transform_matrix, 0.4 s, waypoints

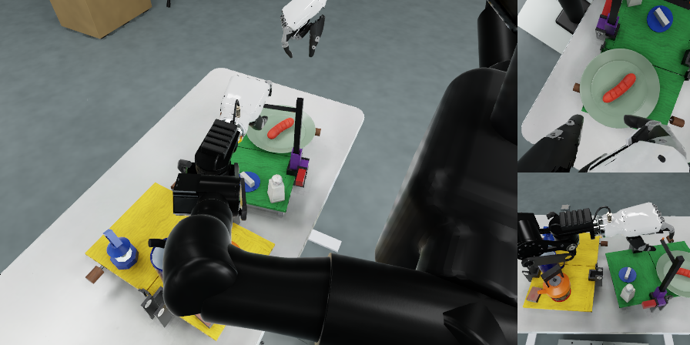R 405 -290 249, -14 21 -97, 83 56 0, 39, tips -17 115 200, -17 170 214, -29 117 165, -49 121 160, -70 124 156. L 400 -119 217, -6 -73 -68, 21 -67 71, 43, tips 19 98 206, 21 171 209, 30 114 157, 51 119 153, 72 124 149. Camera 112 398 697, 33 -55 -77, -86 -51 0
right matrix: -0.545 0.826 -0.144 0.405 0.798 0.564 0.214 -0.290 0.258 0.002 -0.966 0.249; gripper: 0.039; thumb: -0.017 0.115 0.200; index: -0.017 0.170 0.214; middle: -0.029 0.117 0.165; ring: -0.049 0.121 0.160; little: -0.070 0.124 0.156
left matrix: 0.976 0.208 -0.064 0.400 0.095 -0.674 -0.733 -0.119 -0.196 0.709 -0.678 0.217; gripper: 0.043; thumb: 0.019 0.098 0.206; index: 0.021 0.171 0.209; middle: 0.030 0.114 0.157; ring: 0.051 0.119 0.153; little: 0.072 0.124 0.149

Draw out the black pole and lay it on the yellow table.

right matrix: -0.545 0.826 -0.143 0.405 0.798 0.563 0.214 -0.291 0.258 0.002 -0.966 0.249; gripper: 0.044
left matrix: 0.975 0.212 -0.070 0.398 0.094 -0.675 -0.731 -0.129 -0.202 0.706 -0.678 0.208; gripper: 0.000; thumb: 0.020 0.114 0.205; index: 0.022 0.156 0.209
